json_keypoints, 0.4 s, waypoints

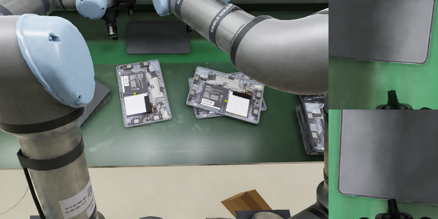R 741 -122 51, -1 0 -100, 99 10 -1, 0. L 711 169 48, -1 0 -100, -100 -10 1, 0. Camera 80 -4 747, 41 -2 -91, -2 -100 1
{"right": {"points": [741.7, -122.2, 170.9, 731.2, -123.5, 50.9, 751.1, -121.5, 50.8]}, "left": {"points": [711.2, 168.8, 167.9, 700.6, 167.9, 48.0, 720.5, 169.9, 47.9]}}

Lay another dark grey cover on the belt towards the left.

{"right": {"points": [739.0, -98.2, 174.2, 728.5, -100.5, 54.2, 748.2, -96.7, 54.1]}, "left": {"points": [681.3, 189.0, 172.8, 671.2, 187.3, 52.8, 691.0, 191.2, 52.7]}}
